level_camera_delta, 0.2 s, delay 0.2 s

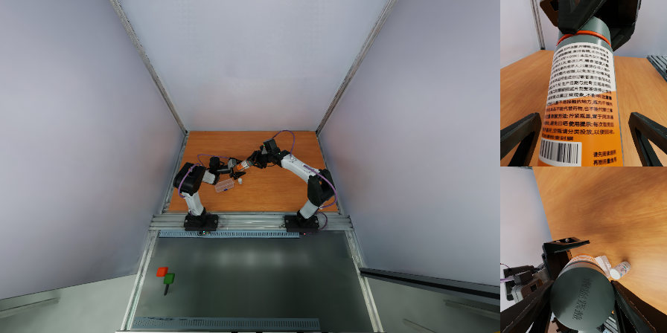R 6 782 491, -74 64 21, 60 77 -21, 50. L -51 834 478, 97 11 20, 20 -2 -98, 82. Camera 967, 0 86 50, 100 0 0

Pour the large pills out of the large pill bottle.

R500500500500500500458 L501494504501498498499
